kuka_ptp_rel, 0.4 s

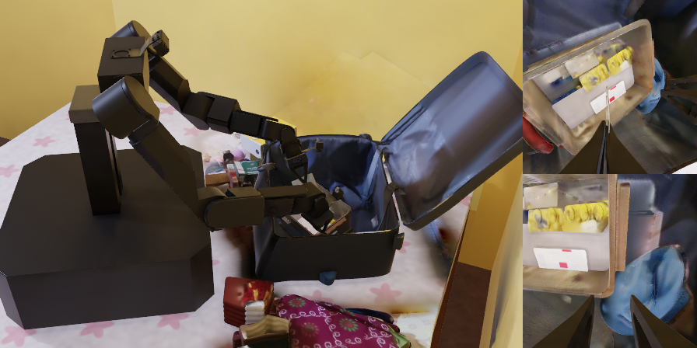R joints -34 5 22 -50 -21 15 63, 539 -107 147, 24 25 -94, 46 -88 -12, 35. L joints 34 -16 -43 69 65 22 -55, 526 78 202, 30 -47 -83, -6 -88 47, 0. Camera 154 -1482 1318, 12 82 -56, 99 -14 0

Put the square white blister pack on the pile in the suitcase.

R: PTP_REL {A1 1.85, A2 1.90, A3 -1.49, A4 -8.11, A5 -1.84, A6 -0.58, A7 6.13}
R: GRIP(34.9)
L: PTP_REL {A1 2.17, A2 -4.56, A3 -0.95, A4 -1.08, A5 0.31, A6 -3.86, A7 -4.64}
L: GRIP(0.0)
